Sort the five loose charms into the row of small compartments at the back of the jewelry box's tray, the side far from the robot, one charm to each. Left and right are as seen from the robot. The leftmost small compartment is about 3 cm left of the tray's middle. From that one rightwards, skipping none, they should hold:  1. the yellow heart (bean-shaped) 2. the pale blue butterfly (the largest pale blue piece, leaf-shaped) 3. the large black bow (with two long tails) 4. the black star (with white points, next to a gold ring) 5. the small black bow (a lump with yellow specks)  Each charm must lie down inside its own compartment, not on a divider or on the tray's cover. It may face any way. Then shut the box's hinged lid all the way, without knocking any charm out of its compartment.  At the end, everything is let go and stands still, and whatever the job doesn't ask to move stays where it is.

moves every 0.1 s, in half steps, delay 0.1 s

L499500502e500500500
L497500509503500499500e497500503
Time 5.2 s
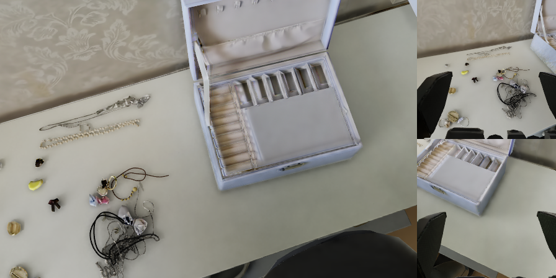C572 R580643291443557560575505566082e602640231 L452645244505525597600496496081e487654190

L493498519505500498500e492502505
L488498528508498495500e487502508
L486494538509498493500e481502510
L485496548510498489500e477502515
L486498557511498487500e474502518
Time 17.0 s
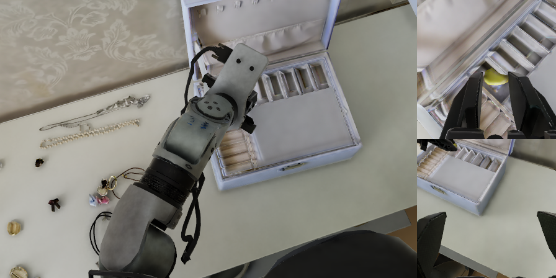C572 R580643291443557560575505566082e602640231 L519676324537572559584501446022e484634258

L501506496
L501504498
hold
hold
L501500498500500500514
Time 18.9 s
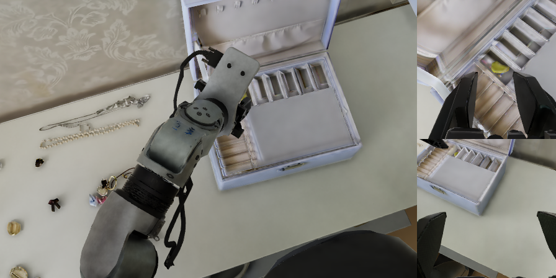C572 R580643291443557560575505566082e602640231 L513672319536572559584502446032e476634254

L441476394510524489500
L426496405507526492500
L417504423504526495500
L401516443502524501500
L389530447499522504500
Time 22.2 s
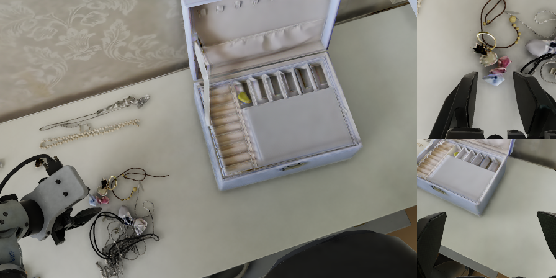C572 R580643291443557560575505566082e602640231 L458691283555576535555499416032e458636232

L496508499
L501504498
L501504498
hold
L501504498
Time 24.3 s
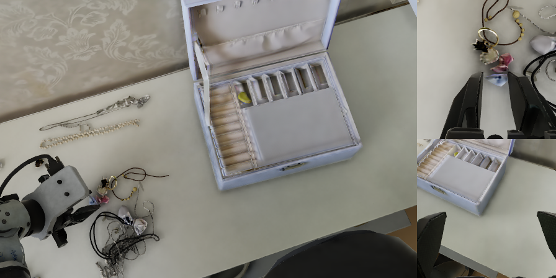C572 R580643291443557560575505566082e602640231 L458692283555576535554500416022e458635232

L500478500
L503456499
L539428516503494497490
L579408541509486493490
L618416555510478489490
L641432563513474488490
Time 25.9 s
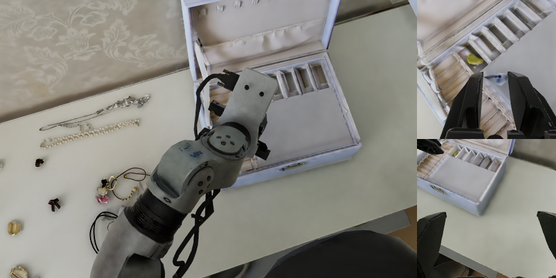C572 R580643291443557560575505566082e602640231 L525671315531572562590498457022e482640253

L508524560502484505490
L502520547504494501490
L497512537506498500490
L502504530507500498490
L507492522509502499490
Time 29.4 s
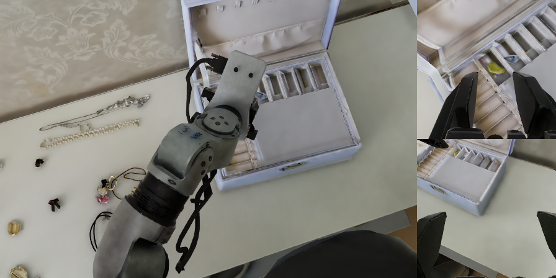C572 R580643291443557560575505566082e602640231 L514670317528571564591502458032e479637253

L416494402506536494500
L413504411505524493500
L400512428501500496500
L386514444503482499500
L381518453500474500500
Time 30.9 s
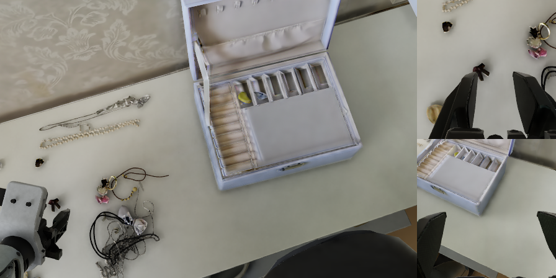C572 R580643291443557560575505566082e602640231 L444684278515576563598498478032e453627211

L479502488499496504500
L484500490
L484500490
L486500493
L486500493
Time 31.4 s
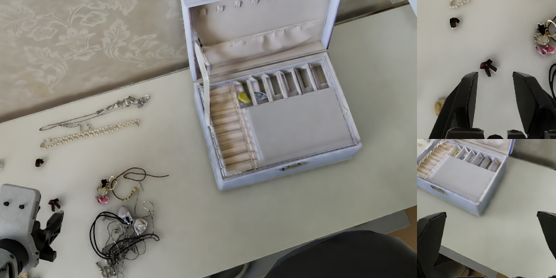C572 R580643291443557560575505566082e602640231 L443684277515576564598499479032e453627211

L489500494
L493500495
L496500499
hold
hold
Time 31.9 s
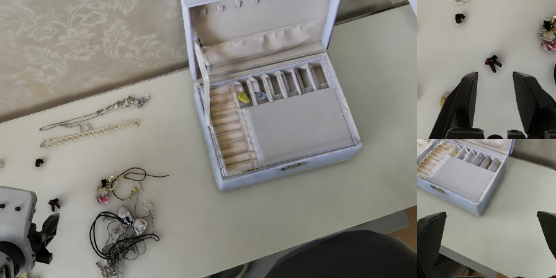C572 R580643291443557560575505566082e602640231 L442684277513576563598500480032e453627211

hold
L502510511499494502500
L505522523499490502500
L508534526498488499500
L506544519496490499500
L502538511496494501500
L501532504
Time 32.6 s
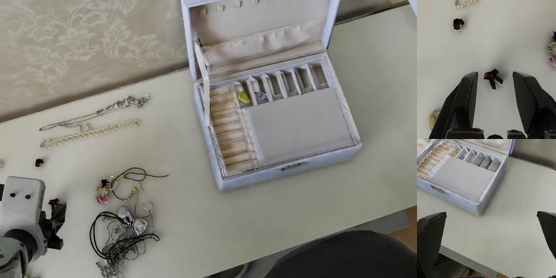C572 R580643291443557560575505566082e602640231 L443690282509576565599499487032e454632214

L501520498
L504510499
L506504502
L506504502
L508504503
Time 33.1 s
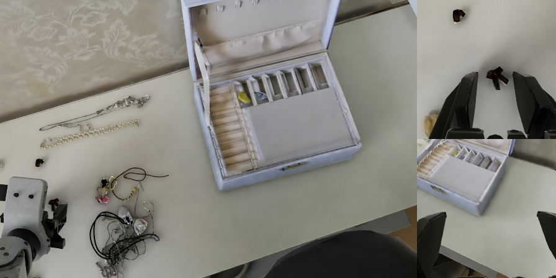C572 R580643291443557560575505566082e602640231 L442692282508577564599500488032e454634216

L508502503
L506502502
L506502500
L504502499
hold
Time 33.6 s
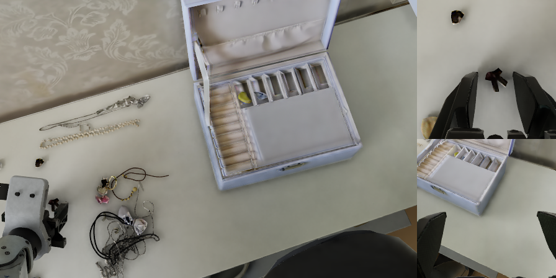C572 R580643291443557560575505566082e602640231 L443692282508577564599500487032e455634216

hold
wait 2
L501504498
L501504498500500500477
L501504498500500500477
L499504497500500500488
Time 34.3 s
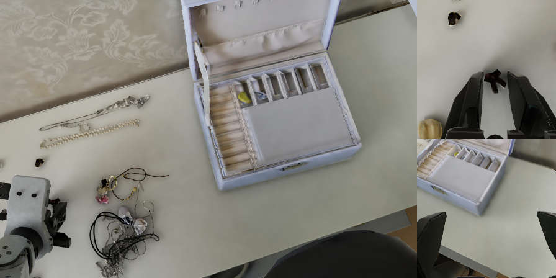C572 R580643291443557560575505566082e602640231 L443692282509576564599500486020e455634216

L497504497498500499491
L497504497498498499491
L499502497498498499491
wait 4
L498480499
L499460497
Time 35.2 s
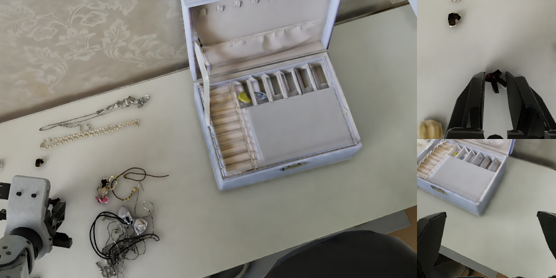C572 R580643291443557560575505566082e602640231 L443692282509576564599500486018e454633216

L532432512503508499490
L564408534510514497490
L605420544512524496490
L628440551513528494490
L639452552515530495490
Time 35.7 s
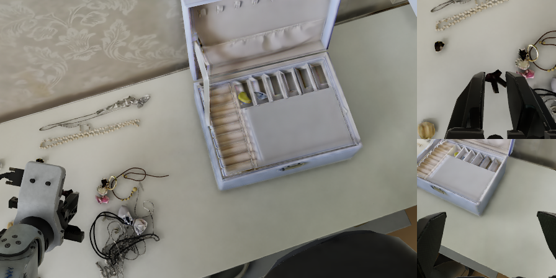C572 R580643291443557560575505566082e602640231 L457679286516576563597500476018e453629216

L639456550512530496490
L639462544510530495490
L638462543510530497490
L634468542510532497490
L633470544510534497490
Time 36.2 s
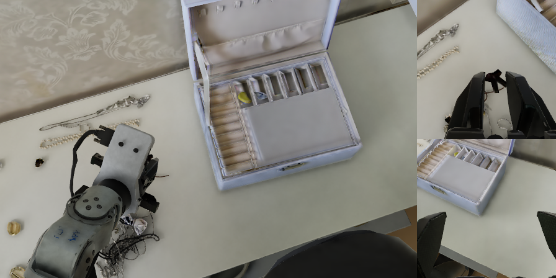C572 R580643291443557560575505566082e602640231 L488671298533569564589500454018e458635229

L628478551504520499490
L624484557501504503490
L617496565497488503490
L609502569494478504490
L600506572494474504490
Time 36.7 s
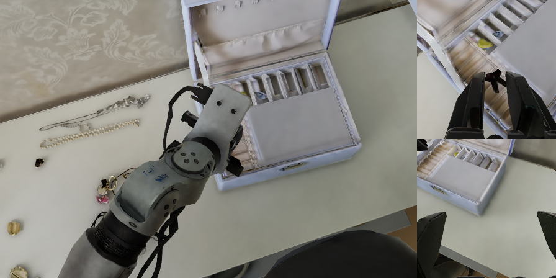C572 R580643291443557560575505566082e602640231 L518669311536569563587500451018e474639249

L589508572494472506490
L560516569496478505490
L536522566499482504490
L506526553503490503490
L502520543506496502490
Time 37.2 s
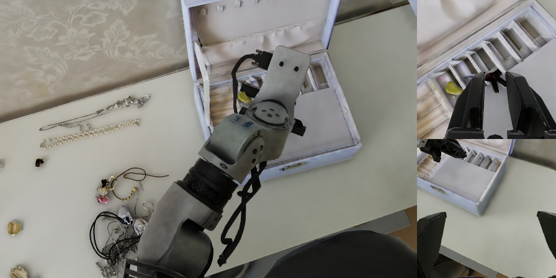C572 R580643291443557560575505566082e602640231 L533674323525574563593499464018e495635259

L497512533506500500490
L502504529506502500490
L505494521507502498490
L505488515508502501490
L508486507506504500490
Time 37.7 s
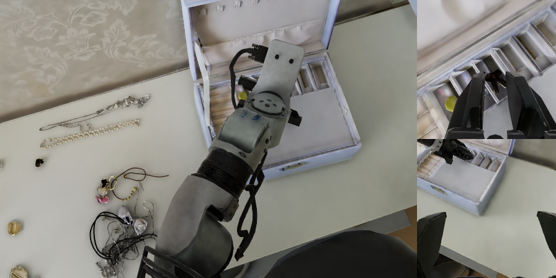C572 R580643291443557560575505566082e602640231 L531678327524574564594499466018e499632261

L508486507506504500490
L511486506506504500490
L508486507506504500490
L508486507
L507488505
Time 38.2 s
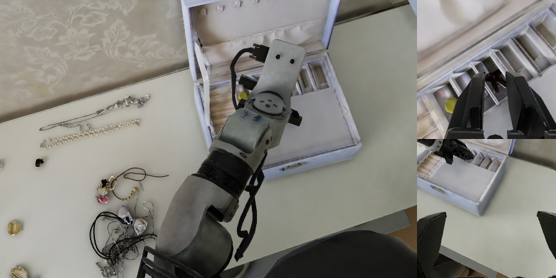C572 R580643291443557560575505566082e602640231 L531678327524573564594500465018e499632261

L505492504
L503494503
hold
hold
hold
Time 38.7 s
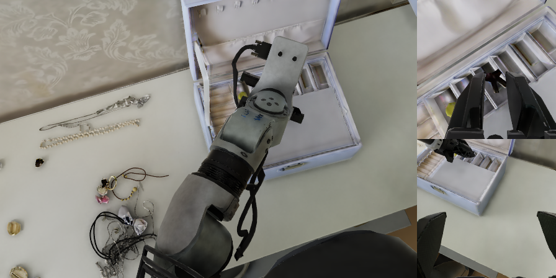C572 R580643291443557560575505566082e602640231 L531677328525572565593501464018e499632261

hold
L498500499
L496500499
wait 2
L501504496498500499514
L501504496498500499511
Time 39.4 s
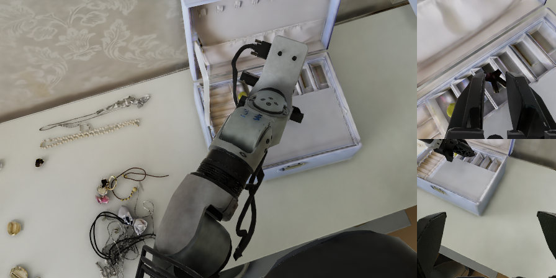C572 R580643291443557560575505566082e602640231 L531676328525571565593501464021e499632261

L501502498498500499507
hold
hold
hold
hold
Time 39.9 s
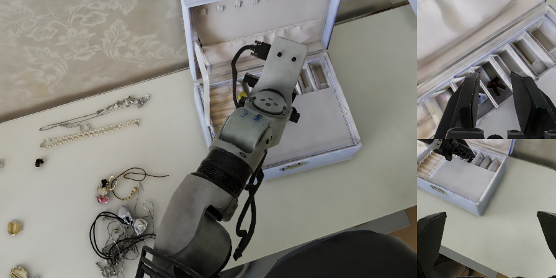C572 R580643291443557560575505566082e602640231 L531677328525572565593501464028e498632261

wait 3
L496480492
L491462484
L471450456508492496500
L454450432513486494500
L432458416524478492494
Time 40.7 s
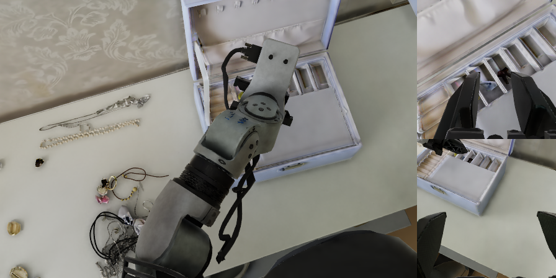C572 R580643291443557560575505566082e602640231 L523673321519571568596502471028e490638255

L420460414532474493494
L405474417535470491493
L402478424536472489495
L395492437512460491500
L391500448486450491500
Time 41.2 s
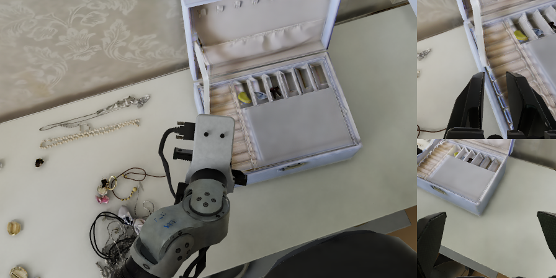C572 R580643291443557560575505566082e602640231 L500672302503558581600502495018e474652234

L387520453467444486500
L375542446459442485500
L376550449458444487500
L383548452460448488500
L407542458465456490500
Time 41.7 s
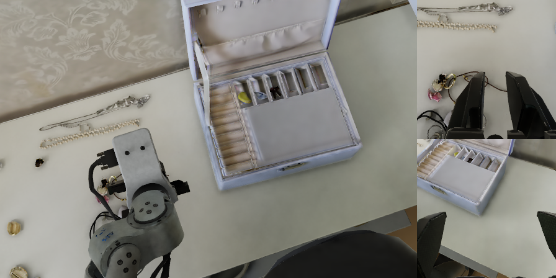C572 R580643291443557560575505566082e602640231 L475678293478578559593498537018e470652227

L423534466472464490500
L447524475479476493500
L463518480485482495500
L481512487492490497500e504504499
L491508490e507506498
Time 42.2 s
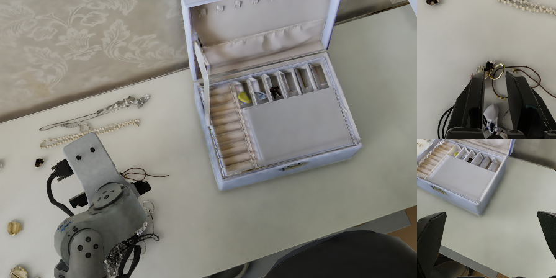C572 R580643291443557560575505566082e602640231 L464683288473586543585500553018e468650228

L494504494
L493504491
L495504492
L496506492
L498504495
